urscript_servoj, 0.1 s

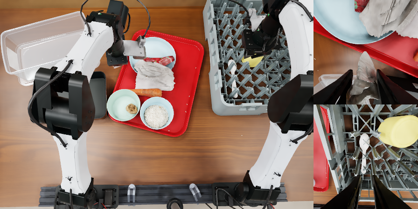R joints -4 129 127 -87 0 -5, 432 -284 160, -1 0 -100, -1 -100 0, 22. L joints -12 131 109 -60 -5 71, 470 159 80, 16 4 -99, -98 -10 -16, 41. Camera 66 30 789, 30 -1 -95, -2 -100 0
servoj([-0.0757, 2.2526, 2.2083, -1.5246, 0.0081, -0.0907]) # right
rq_move(195) # right
servoj([-0.2111, 2.2802, 1.9087, -1.0494, -0.0838, 1.2444]) # left
rq_move(142) # left

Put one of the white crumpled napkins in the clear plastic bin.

rq_move(194) # right
servoj([-0.2087, 2.2551, 1.9371, -1.0675, -0.0737, 1.2453]) # left
rq_move(155) # left
